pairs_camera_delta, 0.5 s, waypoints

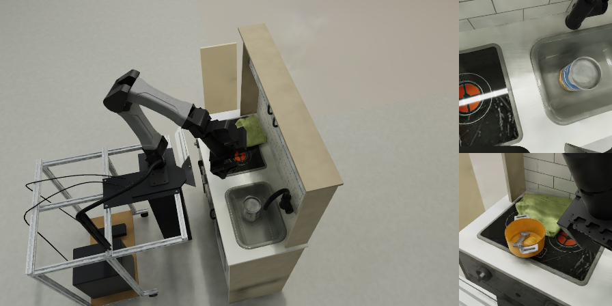R -24 56 1232, 47 58 67, -3 76 -64, 73. Camera 1135, 0 -57 -82

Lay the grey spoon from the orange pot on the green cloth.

position x=-44 y=-104 z=+41 rotation rx=-2.6 ry=-34.0 rz=-15.1 grip=+1
